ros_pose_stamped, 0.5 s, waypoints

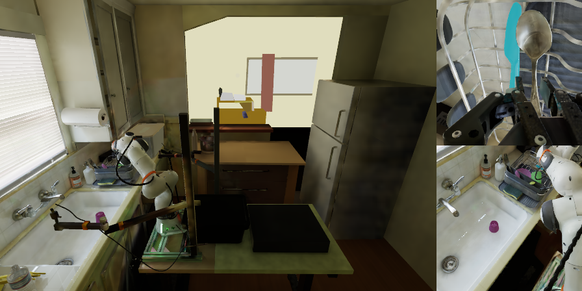R 506 -691 274, 29 -33 -90, 1 94 -34, 24. Camera -379 1182 1177, 2 -93 -37, -100 -2 0
pose: {position: {x: 0.5064, y: -0.6915, z: 0.2738}, orientation: {x: -0.019, y: 0.974, z: -0.170, w: 0.146}}
gripper: {position: 0.0238}

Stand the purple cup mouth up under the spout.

pose: {position: {x: 0.5028, y: -0.5529, z: 0.3908}, orientation: {x: 0.037, y: 0.969, z: -0.153, w: 0.191}}
